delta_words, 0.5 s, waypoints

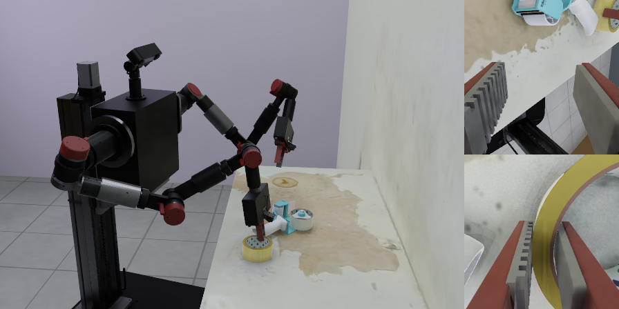R 96 821 1473, 14 99 -5, -34 0 -94, 11. L 175 690 1808, -22 75 -62, -25 -66 -71, 35. Base. Head 0 50. Camera 869, 0 34 94, 100 0 0

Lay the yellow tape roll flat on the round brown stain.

R left 7 up 90 near 2 tipaway 30 ccw 1 tipright 10 close 11 L left 36 up 26 near 97 tipnear 18 tipleft 6 close 1 B500500500 E500499
